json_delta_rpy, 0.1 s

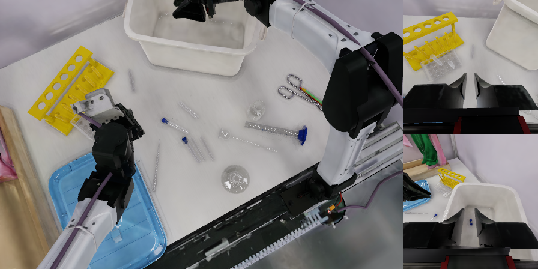R 541 -171 215, 48 85 -19, 87 -50 -3, 27. L 406 62 110, 89 -20 -41, -16 -98 15, 23. Camera 141 -27 741, 19 -9 -98, -47 -88 -1

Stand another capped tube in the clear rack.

{"right": {"grip": 0.35}, "left": {"position": {"x": -3.8, "y": -7.9, "z": -2.9}, "rotation": {"roll": -0.2, "pitch": 3.2, "yaw": 2.4}, "grip": 0.29}}
